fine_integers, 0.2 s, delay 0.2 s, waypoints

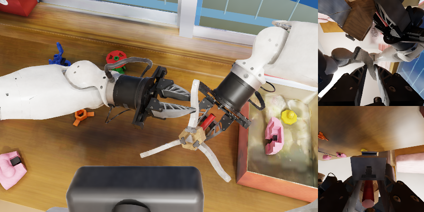R 283 -106 223, -57 60 -56, -66 -74 -13, 30. L 288 -77 349, -32 -92 25, 95 -32 2, 18. Camera 0 -25 854, 49 2 -87, 2 -100 -1
28283,-10568,22282,-23084,7930,11529,2983,28840,-7700,34907,12380,8622,-15713,1818

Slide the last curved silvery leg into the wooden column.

28290,-10732,22132,-23128,7961,11532,0,28550,-7535,34661,12515,8551,-15456,0
